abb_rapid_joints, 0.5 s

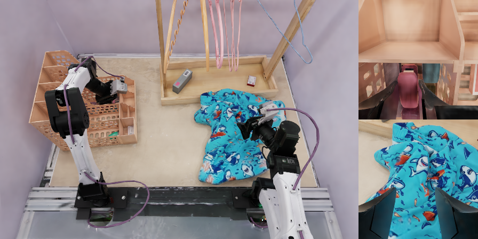R joints -9 32 22 -8 -32 -8, 257 -255 180, 87 41 -27, 42 -91 -3, 53. L joints 8 125 98 -60 28 92, 433 322 47, 12 -45 -88, -99 -12 -7, 25. Camera -159 6 953, 48 0 -88, 0 -100 0
T_ROB_R: MoveAbsJ [-8.7,32.4,21.6,-7.8,-32.2,-7.8], vmax, fine, tool0;
T_ROB_R: g_MoveTo 53.3;
T_ROB_L: MoveAbsJ [8.3,124.8,97.9,-60.1,27.7,92.1], vmax, fine, tool0;
T_ROB_L: g_MoveTo 24.7;

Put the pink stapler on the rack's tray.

T_ROB_R: MoveAbsJ [-8.5,32.0,21.5,-7.5,-34.5,-9.1], vmax, fine, tool0;
T_ROB_R: g_MoveTo 53.9;
T_ROB_L: MoveAbsJ [8.3,122.9,102.6,-66.5,27.2,91.5], vmax, fine, tool0;
T_ROB_L: g_MoveTo 19.0;
